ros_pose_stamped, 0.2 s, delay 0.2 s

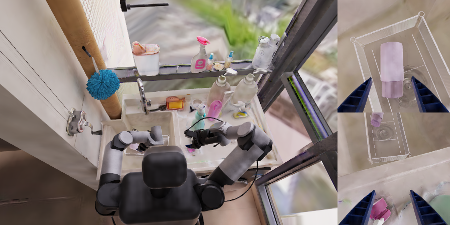R 359 -191 71, 25 53 -81, 95 -30 9, 58. L 411 144 -58, 19 50 -84, 89 -45 -7, 64. Camera -138 -32 1265, 52 -3 -85, -8 -100 -1
right_pose: {position: {x: 0.3590, y: -0.1907, z: 0.0707}, orientation: {x: -0.759, y: -0.573, z: -0.274, w: 0.145}}
right_gripper: {position: 0.0580}
left_pose: {position: {x: 0.4115, y: 0.1443, z: -0.0579}, orientation: {x: -0.822, y: -0.496, z: -0.220, w: 0.173}}
left_gripper: {position: 0.0639}

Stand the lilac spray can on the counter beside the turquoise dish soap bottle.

right_pose: {position: {x: 0.3362, y: -0.2322, z: 0.0742}, orientation: {x: -0.618, y: -0.747, z: -0.185, w: 0.163}}
right_gripper: {position: 0.0533}
left_pose: {position: {x: 0.4102, y: 0.1433, z: -0.0589}, orientation: {x: -0.821, y: -0.500, z: -0.218, w: 0.172}}
left_gripper: {position: 0.0633}
